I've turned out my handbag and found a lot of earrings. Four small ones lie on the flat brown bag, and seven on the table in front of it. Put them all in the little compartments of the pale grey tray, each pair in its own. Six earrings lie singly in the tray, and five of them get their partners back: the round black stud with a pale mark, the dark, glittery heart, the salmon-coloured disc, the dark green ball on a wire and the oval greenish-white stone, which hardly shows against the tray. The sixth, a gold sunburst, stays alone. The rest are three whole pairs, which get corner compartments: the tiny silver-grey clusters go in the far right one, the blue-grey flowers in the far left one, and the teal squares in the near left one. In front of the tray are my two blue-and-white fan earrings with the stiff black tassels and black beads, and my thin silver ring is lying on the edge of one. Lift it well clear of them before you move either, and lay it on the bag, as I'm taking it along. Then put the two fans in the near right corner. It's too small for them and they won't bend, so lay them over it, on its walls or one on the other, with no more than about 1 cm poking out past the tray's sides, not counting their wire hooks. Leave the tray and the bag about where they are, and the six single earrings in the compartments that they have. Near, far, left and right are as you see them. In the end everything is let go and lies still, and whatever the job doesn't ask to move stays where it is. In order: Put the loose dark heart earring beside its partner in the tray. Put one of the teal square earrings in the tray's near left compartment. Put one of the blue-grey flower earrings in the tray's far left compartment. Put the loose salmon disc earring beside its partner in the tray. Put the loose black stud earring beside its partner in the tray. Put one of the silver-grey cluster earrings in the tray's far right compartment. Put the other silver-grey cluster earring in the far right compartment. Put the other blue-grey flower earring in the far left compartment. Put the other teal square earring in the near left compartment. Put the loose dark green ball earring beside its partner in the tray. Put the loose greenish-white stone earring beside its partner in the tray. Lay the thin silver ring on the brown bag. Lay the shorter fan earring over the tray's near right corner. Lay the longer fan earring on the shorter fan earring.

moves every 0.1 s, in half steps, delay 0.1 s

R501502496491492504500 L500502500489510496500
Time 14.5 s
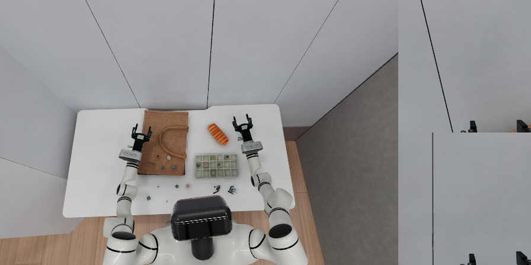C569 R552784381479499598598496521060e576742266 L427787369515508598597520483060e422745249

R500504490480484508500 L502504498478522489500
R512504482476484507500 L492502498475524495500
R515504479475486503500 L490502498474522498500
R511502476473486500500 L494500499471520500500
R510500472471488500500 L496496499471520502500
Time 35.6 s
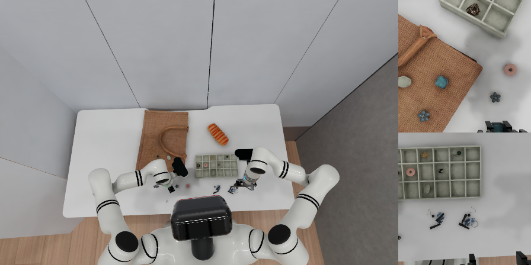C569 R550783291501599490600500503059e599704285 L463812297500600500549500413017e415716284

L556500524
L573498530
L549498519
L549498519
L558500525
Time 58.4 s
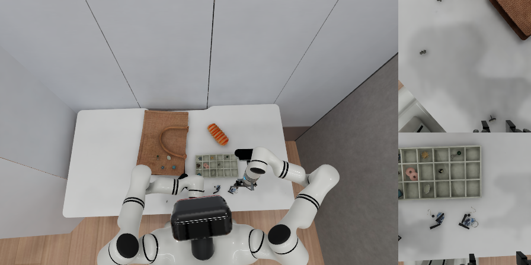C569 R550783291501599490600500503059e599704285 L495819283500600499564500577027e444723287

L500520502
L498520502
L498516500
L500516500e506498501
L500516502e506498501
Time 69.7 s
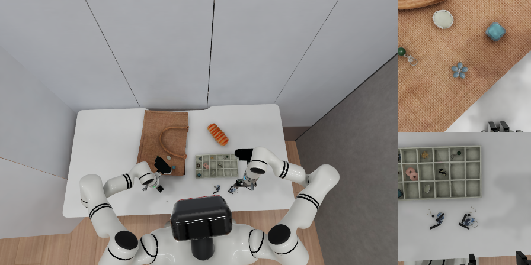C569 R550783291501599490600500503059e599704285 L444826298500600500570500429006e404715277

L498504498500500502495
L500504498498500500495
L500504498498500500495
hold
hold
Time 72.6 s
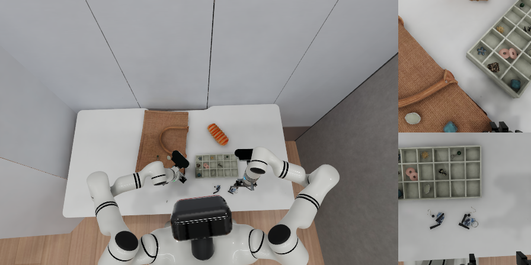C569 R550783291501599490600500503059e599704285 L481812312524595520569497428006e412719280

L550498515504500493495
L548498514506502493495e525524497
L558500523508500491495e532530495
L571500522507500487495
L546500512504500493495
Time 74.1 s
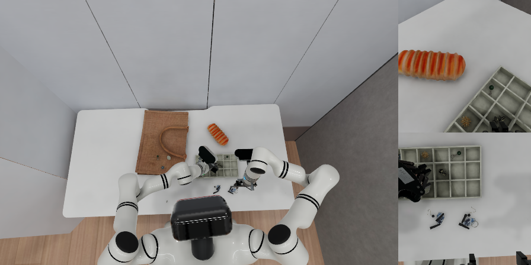C569 R550783291501599490600500503059e599704285 L521811326545582535568494427006e435730280

L575498522509502488495
L548498513504502493495
L545500512504500493495
L550502517506500491495
L555504512506502491495
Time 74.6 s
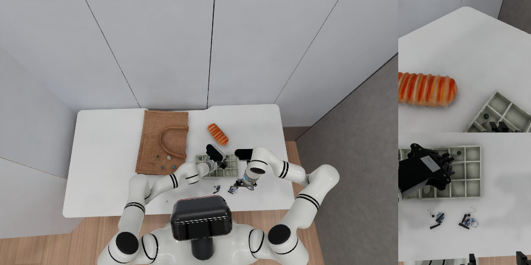C569 R550783291501599490600500503059e599704285 L534811332551576540567493426006e444732279

L545502512505500495495
L533502509505500497495e531488509
L523508505e525486509
L515512505504504499495
L512514503
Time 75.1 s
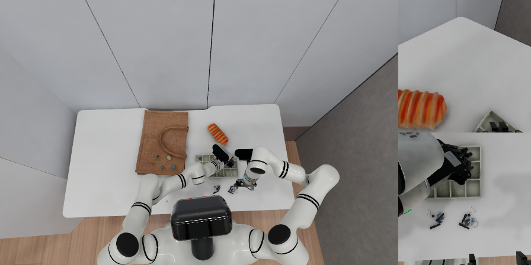C569 R550783291501599490600500503059e599704285 L542812335554572542567493426006e453731279

L511514498500500498495
L510512500
L510512500500500498495
L508506502
L504504501504502501514
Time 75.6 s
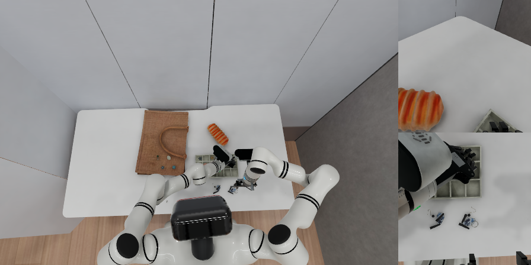C569 R550783291501599490600500503059e599704285 L544816335556571543567492426006e457729280

L502504500502502500507
hold
hold
hold
hold
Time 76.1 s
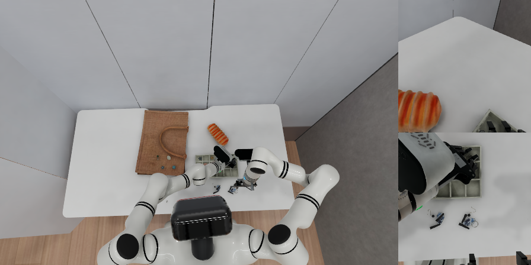C569 R550783291501599490600500503059e599704285 L545816335556571543566493425013e456728281

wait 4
L486470491495496503504
L473442482492494507500
L452456475492494509500
L437486470490494510500
L432500463488492510500
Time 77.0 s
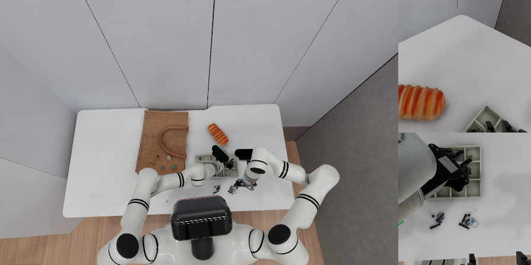C569 R550783291501599490600500503059e599704285 L538809330551576541569492428016e449725285

L460500477492494507500
L460502477492496507500
L448504466490494508500
L433508461490492510500
L458504475492494507500
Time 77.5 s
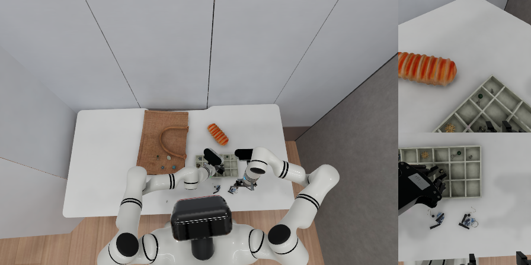C569 R550783291501599490600500503059e599704285 L525809322543582537573492432016e439724286

L460502477492494507500
L450502467490494508500
L437506460488494510500
L458504475492496507500
L458504475492494507500
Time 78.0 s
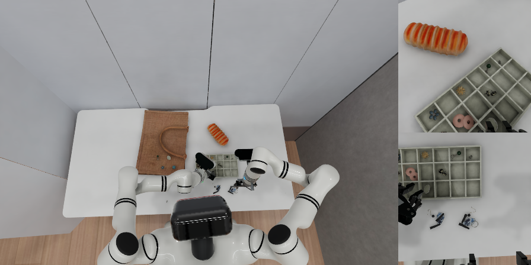C569 R550783291501599490600500503059e599704285 L513810315536588532577492437016e432723286

L448504464490492508500
L435506459488492510500
L460504475492496507500
L460504475492496507500e478508487
L448504464490494508500e471508483
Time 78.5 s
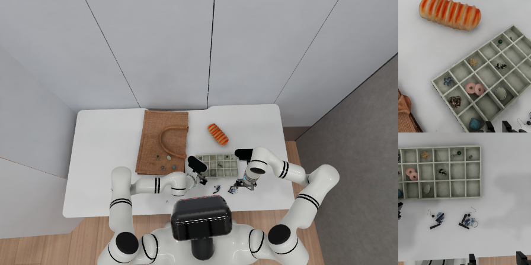C569 R550783291501599490600500503059e599704285 L501811307528592526580493441016e426722285

L436506457488490510500
L460502475492494507500
L461504473492496507500
L448504464490494508500
L434506457488492510500
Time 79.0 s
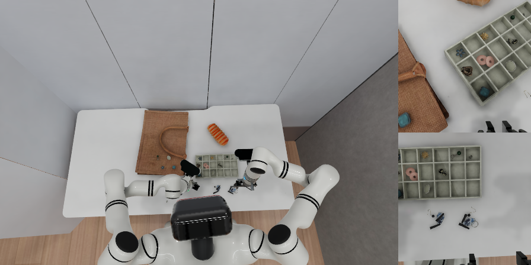C569 R550783291501599490600500503059e599704285 L490811299521596520584494445016e421722282

L460502475492494507500
L460502475492494507500
L450502465490494508500e474506480
L436506457490492510500e467506474
L461504473493494505500
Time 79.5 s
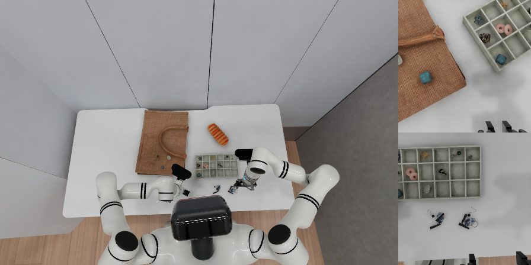C569 R550783291501599490600500503059e599704285 L477812291512598513587496450016e414721280

L461502473492496507500
L450502467490494508500
L445504461490494510500
L459504473492494507500
L468502477493496505500
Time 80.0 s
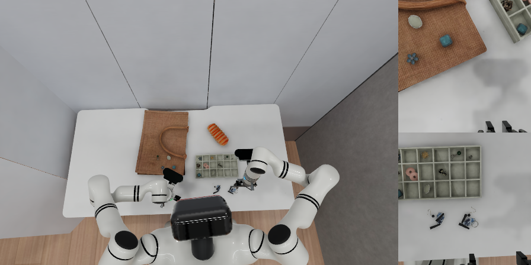C569 R550783291501599490600500503059e599704285 L465813284505600507589498455016e409720277

L470502479493496505500
L474502480495496505500e485506483
L479502485e487508483
L486500487498498502500
L488500489
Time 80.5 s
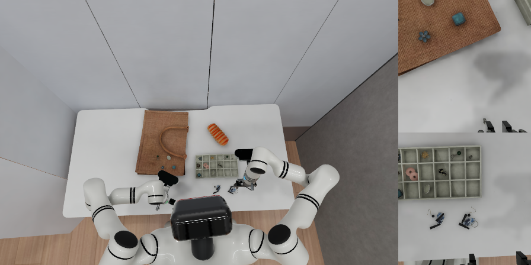C569 R550783291501599490600500503059e599704285 L459813279501600503590500457016e405720274

L486502489496498501500
L486502489
L488500491498498502500
L491500492
L495500495
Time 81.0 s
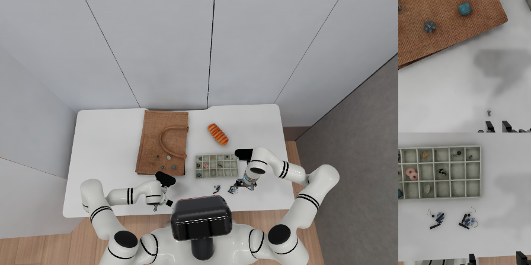C569 R550783291501599490600500503059e599704285 L456814277500600500591500458016e404719273

hold
hold
hold
L503522503500494502500
L505538505500492502500
L507538506498494500500
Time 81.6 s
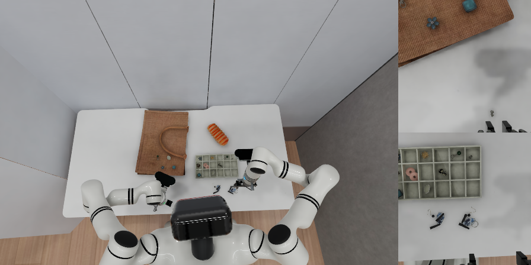C569 R550783291501599490600500503059e599704285 L455817278499600500592501461016e404721272

L503524503
L502520500500496498500
L504520499
L502520498
L504518501
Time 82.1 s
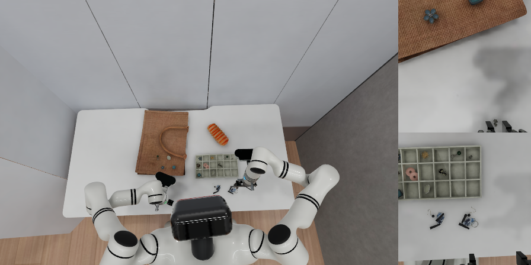C569 R550783291501599490600500503059e599704285 L456822279500600500593500463016e406724271

L502516500
L504514501e507518487
L502512500e505516487
L502510498
L502506500500498500484
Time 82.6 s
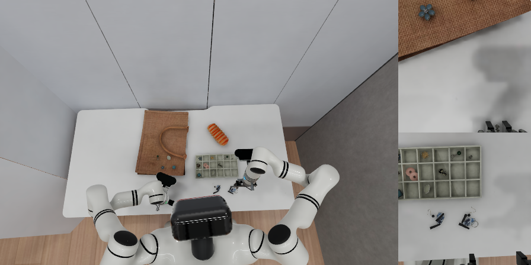C569 R550783291501599490600500503059e599704285 L456826279500600500593500463016e406726269

L502506500500498500484
L502504500500500500493
hold
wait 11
L503470503502500498496
L507436504505502495496
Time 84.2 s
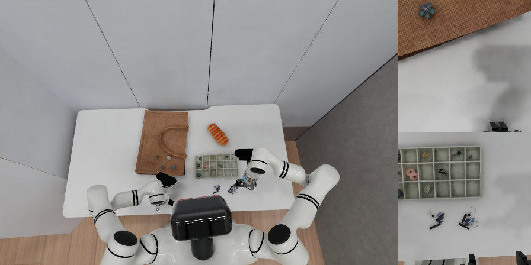C569 R550783291501599490600500503059e599704285 L456825279500600500593500463005e407726269

L535428526512508490496
L560438544517510487496
L573464551516508485496
L568488543513508488496e529520508
L565498541512506490496e532526503
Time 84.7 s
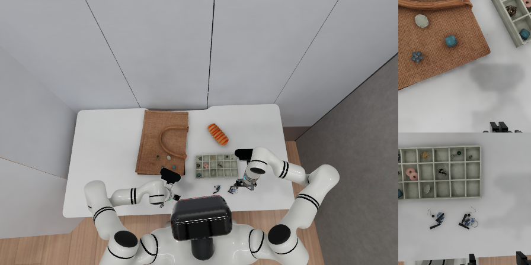C569 R550783291501599490600500503059e599704285 L468813286509599510591496458005e407723273

L542498523506504493496
L544498526506504493496
L556498537510504492496
L569496541513506488496
L544498524508504491496
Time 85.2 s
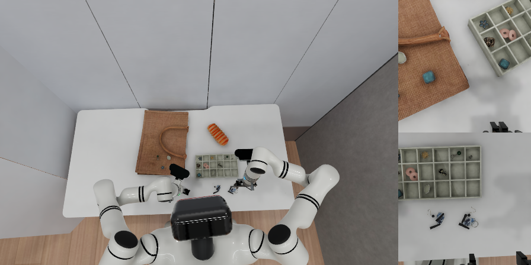C569 R550783291501599490600500503059e599704285 L480812295517597517588493454005e414727274

L542498525506504493496
L554498534508506491496
L569496541511506488496e535520499
L544498524508504493496e522518494
L542498521506502493496
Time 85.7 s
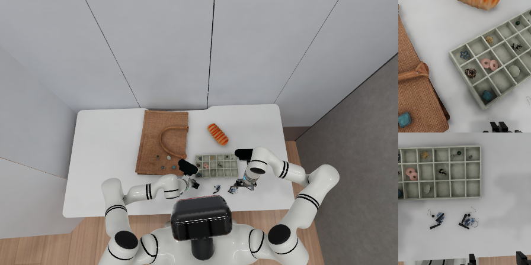C569 R550783291501599490600500503059e599704285 L494812303525594524585490449005e420730276

L552500532508504491496
L566496543513506488496
L544496524508504493496
L544496524508504493496
L556498535510506492496
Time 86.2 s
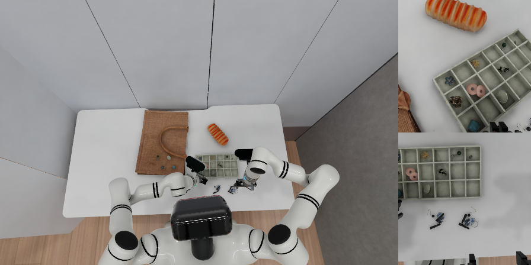C569 R550783291501599490600500503059e599704285 L504812310531591529583488446005e426732276

L567496539511506488496
L542496523506504493496
L542496523508504493496
L556498535510506490496
L567496539511508488496
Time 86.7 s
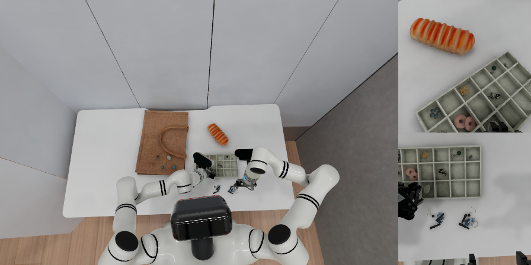C569 R550783291501599490600500503059e599704285 L518811318540585534579487441005e433733278

L542496523508504493496
L542496521508504493496
L556498533508504491496
L567496541510506490496e548488514
L544496522508504493496e530486515
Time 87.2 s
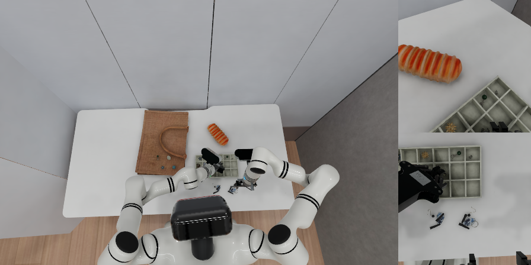C569 R550783291501599490600500503059e599704285 L529811326547580539576486437005e440733278

L539498519508504493496
L545502526508506493496
L548502525508506493496
L541500519506504493496
L532500513505502495496
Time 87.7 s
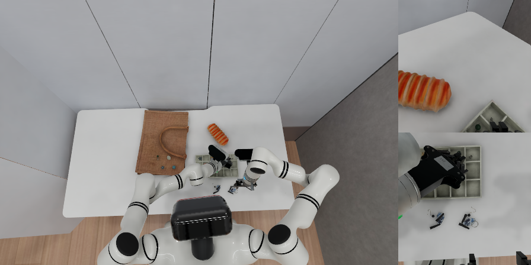C569 R550783291501599490600500503059e599704285 L540812333553574542573485433005e449730280

L521506509
L516512503502502498496e522490505
L511514504e519488506
L511510506504504499496
L512510503
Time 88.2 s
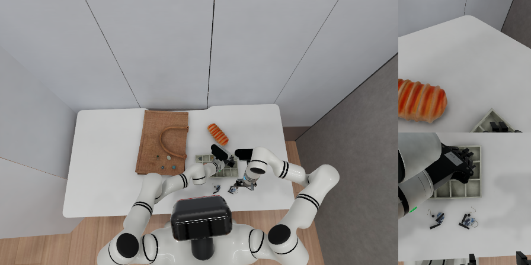C569 R550783291501599490600500503059e599704285 L543814335554572543572486432005e454729280

L510512500
L508508500500502498514
L506504499502502498507
L504502499
L504500499
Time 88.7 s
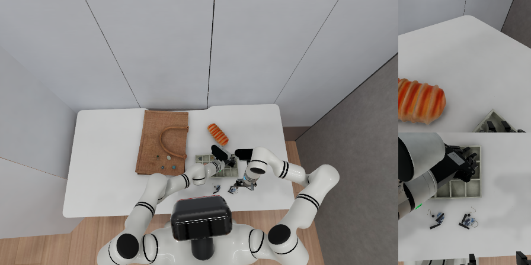C569 R550783291501599490600500503059e599704285 L544816335555571543572486432012e457729280

hold
hold
hold
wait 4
L484468497495500505516
L470436496490498508516
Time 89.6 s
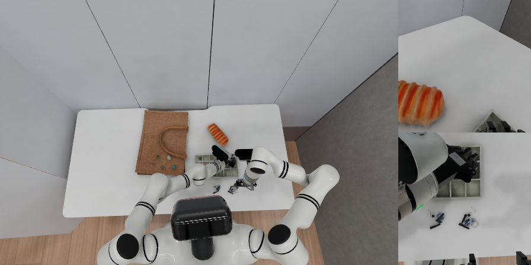C569 R550783291501599490600500503059e599704285 L544815334555572543571486432014e457727281

L445446500489498512511
L428476501489498514500
L421490497486498515500
L449492499492498509500
L451494500494498509500e470486508
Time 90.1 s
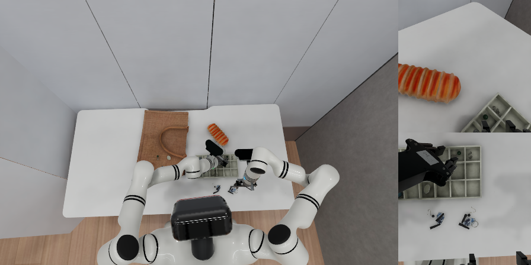C569 R550783291501599490600500503059e599704285 L531807333547581535574486434027e445717291

L437500490489498512500
L420500491485494513500
L447500497490496508500
L447500497492498509500
L435500490487498512500
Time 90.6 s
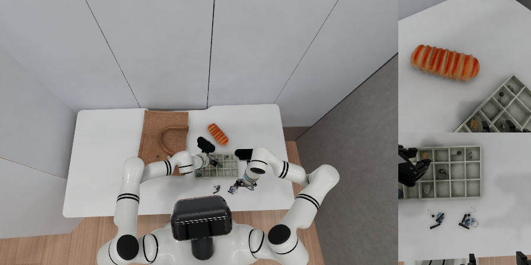C569 R550783291501599490600500503059e599704285 L517807330539588528575487436027e438711293

L420500493486496515500
L447498497492496509500
L450498493492498509500e474496498
L437500486487498512500e472494498
L421500489485496513500
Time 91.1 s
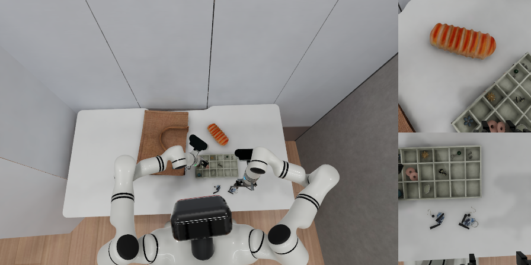C569 R550783291501599490600500503059e599704285 L503807328530593520577488437027e432708294

L450498495490496508500
L450498495492496509500
L437498488487498512500
L421498489487496514500
L450498495492496509500
